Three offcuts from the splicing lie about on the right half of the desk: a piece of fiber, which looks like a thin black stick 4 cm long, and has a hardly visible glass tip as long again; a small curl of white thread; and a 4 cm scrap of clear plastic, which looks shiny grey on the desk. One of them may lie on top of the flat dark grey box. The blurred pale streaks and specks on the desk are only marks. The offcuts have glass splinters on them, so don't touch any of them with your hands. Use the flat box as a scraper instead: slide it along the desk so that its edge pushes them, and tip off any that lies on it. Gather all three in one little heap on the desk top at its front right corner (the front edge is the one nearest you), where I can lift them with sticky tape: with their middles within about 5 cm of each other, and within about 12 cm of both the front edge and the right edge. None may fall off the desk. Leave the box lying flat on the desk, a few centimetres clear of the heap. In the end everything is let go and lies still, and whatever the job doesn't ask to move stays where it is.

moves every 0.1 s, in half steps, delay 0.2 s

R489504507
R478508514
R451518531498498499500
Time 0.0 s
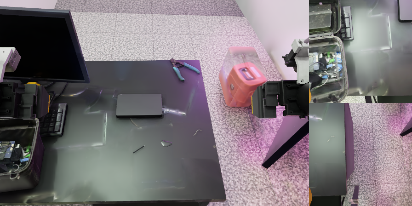C553 R566600317501587549600498501094 L429602317502587549600498499094

R430524547498498499500
R408536561497500501500
R398542568496502501500
R392548570496504501500
R394548573497506501500
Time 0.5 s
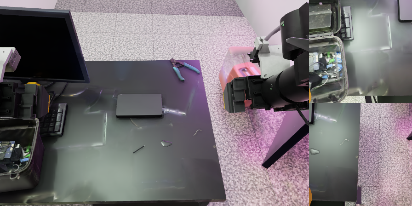C553 R551605325497588547600498509094 L429602317502587549600498499094

R395548575500508500500
R392544577502506501500
R389542580504504501500
R386540583506504502500
R384544582508504503500
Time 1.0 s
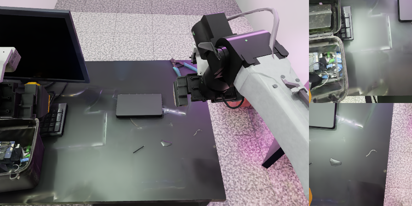C553 R524621340496592540599498514094 L429602317502587549600498499094

R381550583507502505500
R381556583505500504500
R381558585505500504500
R389556580507500505500
R397550570507500505500
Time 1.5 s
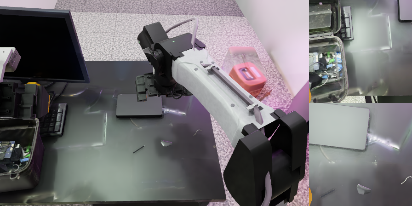C553 R502636354495593537599498517094 L429602317502587549600498499094

R424528554507500505500
R448512539508502503500
R472494524508502503500
R483484517509504503500
R490484511508502503500
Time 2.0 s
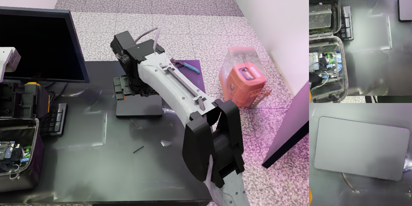C553 R486648364494593537598499520094 L429602317502587549600498499094

R490486509506502502500
R490486509506502502500
R490484509506502502500
R492492506
R495498502
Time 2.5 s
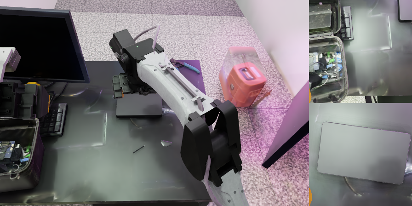C553 R485646366493592538598500519094 L429602317502587549600498499094

hold
hold
hold
hold
hold
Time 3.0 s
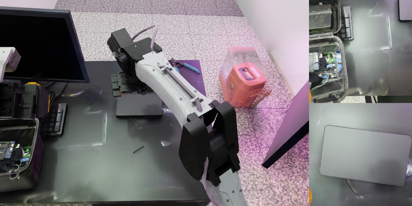C553 R484646366493592539598500518094 L429602317502587549600498499094

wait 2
R501514504
R501528509
R502562520500500500493
R505598523497500497493
R512624521492500493491
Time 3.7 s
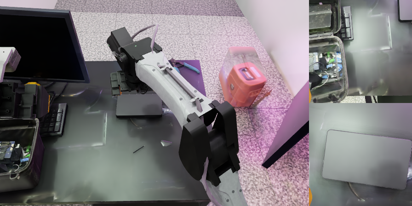C553 R483646368491590542598501518093 L429602317502587549600498499094

R514632520490500492495
R519612517491500495495
R522588516493500495500
R524564511
R521554505
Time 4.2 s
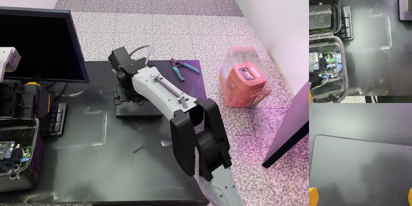C553 R481665373492591541598501518081 L429602317502587549600498499094

R520552498495498496500
R521552495495498496500
R518546491493498495500
R514538486493500495500
R499528474495500496500
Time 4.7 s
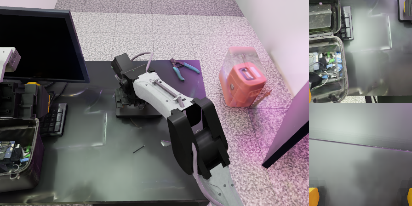C553 R481672374492590542598501518081 L429602317502587549600498499094

R484526460
R476526447494500498500
R465526432492498497500
R469526438491496497500
R479526450488494498500
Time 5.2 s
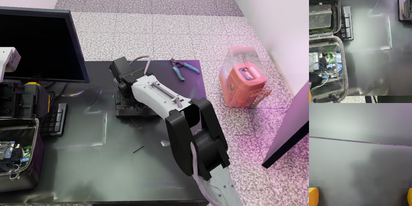C553 R480673373494589544599499515080 L429602317502587549600498499094

R494526462488494498500
R502526469488496498500
R504526470488496498500
R504526470488496498500
R504526472490496499500
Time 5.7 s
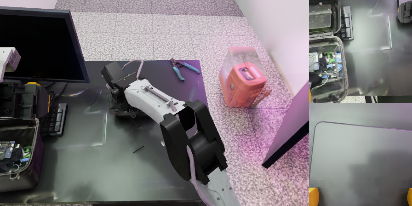C553 R476673369494589545599499515080 L429602317502587549600498499094

R502524477492494497500
R500522483492496497500
R500522487492496497500
R500522487492496497500
R500522487494496498500
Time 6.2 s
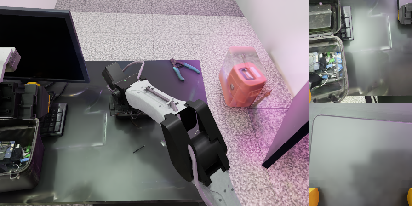C553 R477673368493590544599500515080 L429602317502587549600498499094

R500520489494496498500
R500522487494496498500
R500520489494496498500
R500520489494496498500
R500520489494496498500
R500520489494496498500
R500522489492496497500
R500520489494496498500
R500520489494498498500
R505490487494498500500 L502502505499504502500
R510460482493498502500 L506506508499506504500
R534420482496500511509 L514514522495516507500
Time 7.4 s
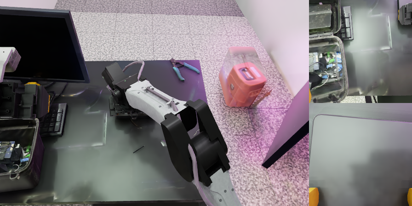C553 R477673367493590543599500515080 L429602317502587549600498499094

R554380496505502523509 L520518533494526511500
R597370515511508542506 L526528552494538517493
R635364544517514559500 L531530562495546521493
R664370558520520569500 L540538573493558525492
R665384550520516571500 L545544582492566529495
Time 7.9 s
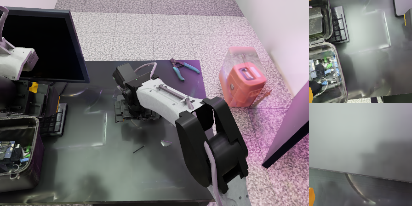C553 R486669358485594532598511516089 L432607323505590544599501485090

R650396538519510572500 L548548593494574530492
R641398533519506572500 L549550596494578528494
R641398533523506574500 L549556596497582527492
R643398534527508573500 L551562596498584523494
R641416528528508576500 L553568595499586521492
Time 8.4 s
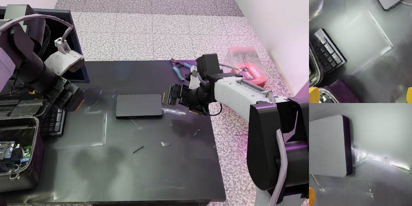C553 R526660363450578538584555497089 L442623341509595529579511440075

R638436523528508578500 L555572598500586519494
R632476517523506578500 L556580598498588516492
R626514509518506581500 L558584599500588513494
R598540505516506569500 L554578587499580508494
R576548501513506560500 L553568572501574504500
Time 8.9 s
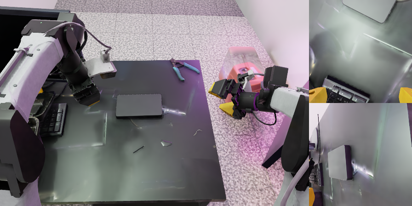C553 R553658367427547550552586496089 L450641359509598519542513410063

R542542502508502543500 L543542551502556501500
R522538504505500529500 L536520536505544498500
R518510509505502517500 L526502522506528496500
R523486512506504508500 L523492514506518496500
R526472516508504503500 L521492507504510495500
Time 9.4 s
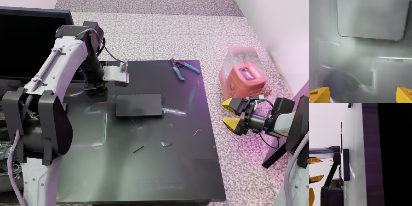C553 R562675365418520554523597498089 L456655371510599512506511401059

R528470518509504499500 L520494505502506494500
R528472518510504497500 L520496505500506494500
R529472519510504497500 L518496504502506494500
R527474520510504497500 L516498503502504494500
R525476519510504497500 L510500501
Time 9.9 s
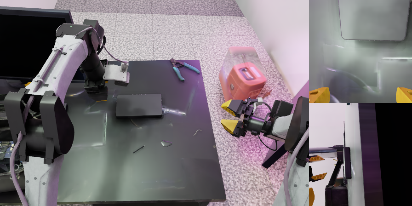C553 R562676364417518553519598496089 L457654372511599512502512401059

R516480516508502496500 L504500499
R507486509
R502490505
R501494503
R499494502
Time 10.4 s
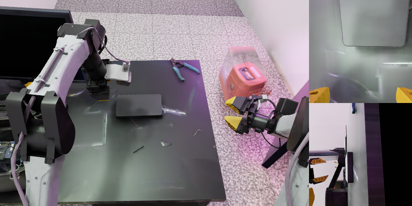C553 R565674367418517555520598499089 L459653372513598513501513401059

R499494502
R500496500
R500496500
R500496500
R499496502
R499494502
R499496502
R499496502
R500496500
R500496500 L496526499496500501500
R499496502 L494552498494500500500
L492586497487498500500
L489608494483498500500
L494608494483500500500
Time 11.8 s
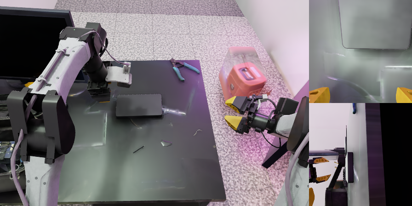C553 R565673367418517555520598499089 L459658373513598512501512401059

L497604490483500500500
L513570494488500498500
L527542497493500495500
L551518501498500482500
L578508502499500472500
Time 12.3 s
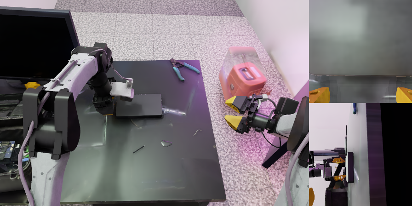C553 R565673367418517555520598499089 L459677372513599503500503400059

L601508497497500461500
L615510492494500456500
L620512490491502452500
L620512485489502452500
L619512487489502452500
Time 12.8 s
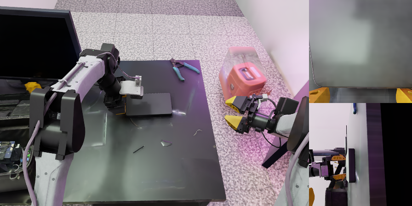C553 R565673367418517555520598499089 L473676374530595507499507400059

L620514485487502453500
L619514481486502455500
L617516480486502457500
L616516477484500460500
L612518476483500464500
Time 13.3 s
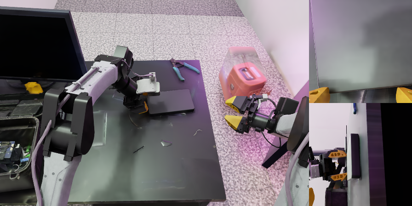C553 R565673367418517555520598500089 L494676376555583508499511401059

L598520475480500472500
L585522475479500480500
L562522481483498488500
L546524489487498495500
L531524490487498500500
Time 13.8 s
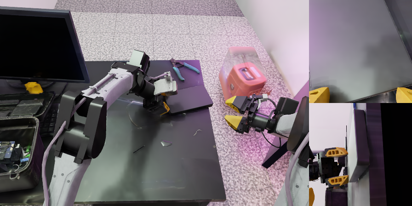C553 R565673367418517555520598499089 L514675375571570505499509400059

L524524492489498500500
L507520492491498501500
L494518492491498501500
L474484491496498505500
L455452490499498508500
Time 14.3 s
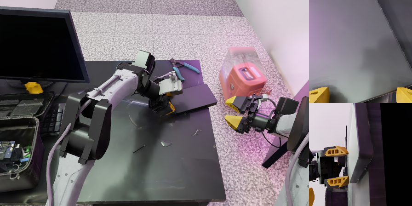C553 R565673367418517555520598499089 L517675374572569505499507400059

L448420490506498513500
L446392504516496514500
L456392516523496508500
L468400518522498504500
L476428513516498503500
L481452510511498504500
